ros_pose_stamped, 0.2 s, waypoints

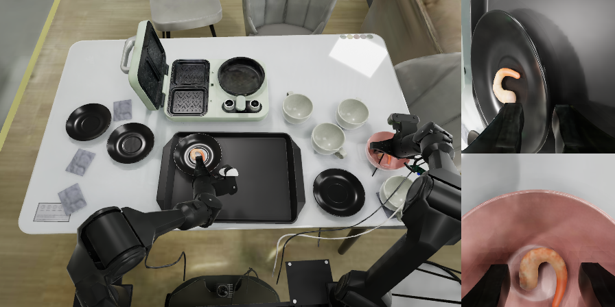R 403 -497 42, 31 -4 -95, -12 -99 0, 48. L 338 80 41, 71 14 -69, -68 -13 -72, 20. Camera 7 -13 856, 44 1 -90, -1 -100 -1
right_pose: {position: {x: 0.4033, y: -0.4970, z: 0.0420}, orientation: {x: 0.985, y: -0.060, z: 0.159, w: 0.008}}
right_gripper: {position: 0.0479}
left_pose: {position: {x: 0.3384, y: 0.0798, z: 0.0414}, orientation: {x: -0.708, y: 0.587, z: -0.249, w: 0.304}}
left_gripper: {position: 0.0199}

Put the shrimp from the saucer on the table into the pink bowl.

right_pose: {position: {x: 0.4025, y: -0.4964, z: 0.0540}, orientation: {x: 0.985, y: -0.060, z: 0.159, w: 0.008}}
right_gripper: {position: 0.0482}
left_pose: {position: {x: 0.3153, y: 0.0766, z: 0.0623}, orientation: {x: -0.709, y: 0.589, z: -0.245, w: 0.301}}
left_gripper: {position: 0.0201}
